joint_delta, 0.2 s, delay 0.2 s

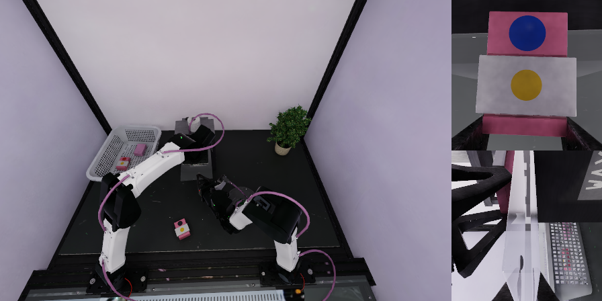R joints 51 110 37 73 21 91, 341 24 149, 87 50 0, 0 0 -100, 8. L joints -40 120 115 -61 -21 -37, 424 37 174, 53 4 -85, 5 -100 -2, 46. Camera -113 -54 847, 65 -4 -76, -4 -100 2

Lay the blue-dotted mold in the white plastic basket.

R500500500500500500492 L489476506469497494491
